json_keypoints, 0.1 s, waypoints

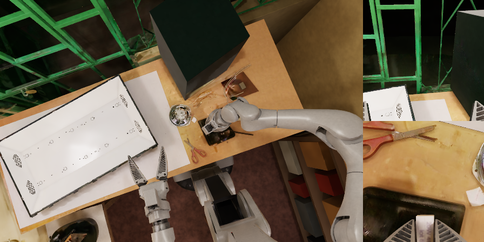R 408 -41 36, -7 20 -98, 94 34 0, 21. L 368 260 344, 94 0 -34, -1 -100 -1, 119. Camera 381 120 1167, 8 -3 -100, -28 -96 0
{"right": {"points": [416.3, -65.2, 153.5, 388.7, -48.3, 36.2, 427.0, -34.6, 36.2]}, "left": {"points": [255.6, 260.2, 385.4, 367.7, 190.1, 343.3, 369.1, 329.1, 345.3]}}

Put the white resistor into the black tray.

{"right": {"points": [415.4, -65.1, 148.1, 389.1, -47.5, 30.8, 424.2, -34.8, 30.8]}}
